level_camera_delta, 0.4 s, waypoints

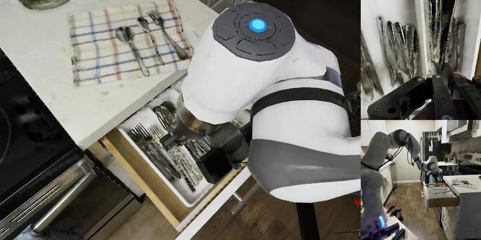R 7 481 196, -18 98 8, -80 -10 -60, 7. Camera 429, 0 89 45, 100 0 0

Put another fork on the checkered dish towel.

R491405514498506508493
